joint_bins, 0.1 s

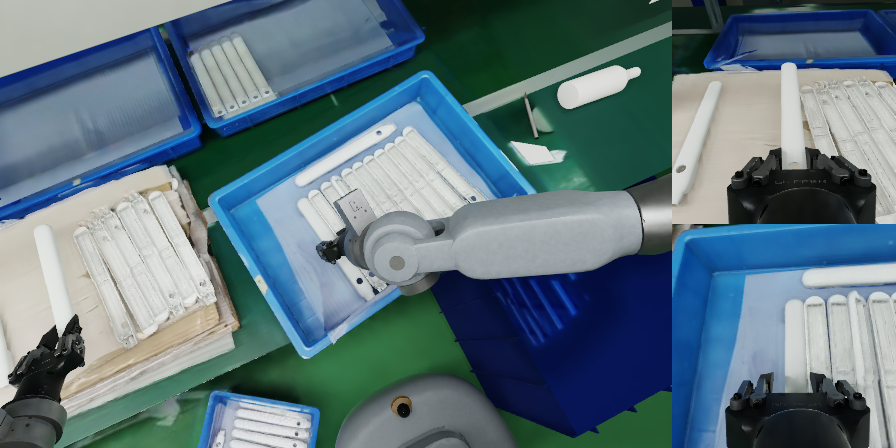R joints 4 72 -73 81 127 -18 50, 561 40 38, 41 19 -89, 20 -97 -11, 44. L joints 52 -12 11 -89 -86 15 -12, 586 513 126, 77 5 -63, 5 -100 -2, 28. Camera 364 103 760, 29 -12 -95, -41 -91 -1

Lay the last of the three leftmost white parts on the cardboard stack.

128 128 128 128 128 128 128 113 128 128 128 132 128 128 130 0
